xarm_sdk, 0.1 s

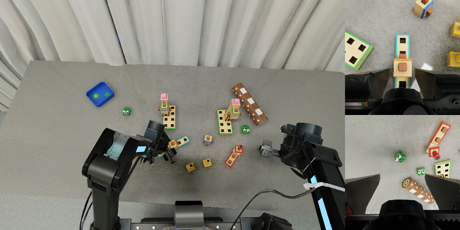R 246 -334 193, 28 -8 -96, 32 95 1, 79. L 335 50 37, 23 -44 -87, -88 -47 0, 47. Camera 55 30 936, 43 1 -90, -1 -100 -2
right.set_servo_cartesian([245.8, -333.6, 192.8, 179.4, 17.2, 161.3])
right.set_gripper_position(801)
left.set_servo_cartesian([334.9, 50.0, 37.1, 179.8, -30.1, -61.7])
left.set_gripper_position(474)

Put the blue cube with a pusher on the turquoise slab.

right.set_servo_cartesian([245.6, -333.5, 192.5, 179.3, 17.2, 161.4])
right.set_gripper_position(799)
left.set_servo_cartesian([335.0, 50.0, 37.1, 179.8, -30.1, -61.6])
left.set_gripper_position(483)
